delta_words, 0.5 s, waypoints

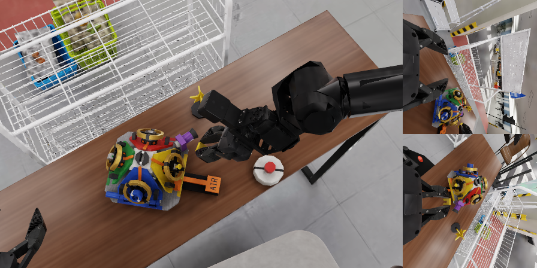R 1 920 319, -54 83 15, 36 7 93, 23. L -375 850 162, 1 43 90, 100 0 -1, 76. Camera 1089, 0 93 36, 100 0 0

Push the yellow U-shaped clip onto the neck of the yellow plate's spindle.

R left 24 up 24 near 12 tipnear 4 cw 9 tipleft 19 close 14 L right 0 close 1
